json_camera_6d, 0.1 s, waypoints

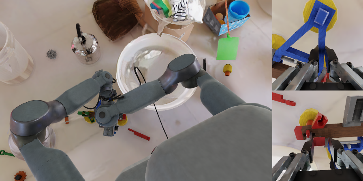R -115 135 1069, 0 11 99, -100 -7 1, 30. L -148 59 1130, 1 34 94, 94 -33 11, 11. Camera 1198, 0 -31 -95
{"right": {"position": [-0.115, 0.135, 1.069], "rotation": [-0.074, 0.991, -0.111, -0.997, -0.073, 0.009], "gripper": 0.030}, "left": {"position": [-0.148, 0.059, 1.130], "rotation": [-0.351, -0.879, 0.321, 0.936, -0.333, 0.113], "gripper": 0.011}}

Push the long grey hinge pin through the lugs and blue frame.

{"right": {"position": [-0.113, 0.133, 1.054], "rotation": [-0.075, 0.991, -0.109, -0.997, -0.074, 0.015], "gripper": 0.037}, "left": {"position": [-0.148, 0.059, 1.129], "rotation": [-0.353, -0.879, 0.320, 0.936, -0.335, 0.112], "gripper": 0.004}}
